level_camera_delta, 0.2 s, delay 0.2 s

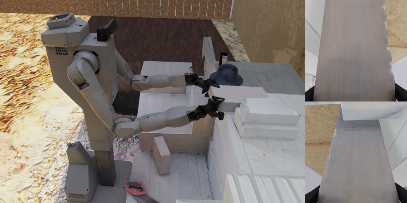R 420 935 1336, 86 7 51, -7 100 -1, 73. L 418 936 1481, 67 5 -74, 7 -100 -1, 73. Camera 1608, 0 56 83, 100 0 0

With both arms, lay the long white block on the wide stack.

R499454498498499489459 L498460499497501489459
